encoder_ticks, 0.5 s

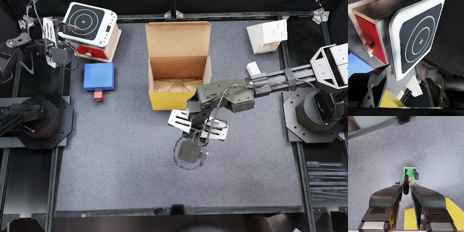R joints 10 9 -6 12 78 -64, -118 -44 194, -24 7 -97, 31 95 -1, 9. L joints 86 -38 64 -65 39 159, 255 333 161, 53 -61 -59, 63 -18 75, 52. Camera -285 9 1010, 29 0 -96, -2 -100 -1
2163,2154,1977,2185,2934,1318,9,3027,1621,2778,1307,2497,3858,52

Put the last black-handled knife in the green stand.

2162,2157,1987,2193,2936,1316,0,3027,1621,2778,1307,2497,3858,53
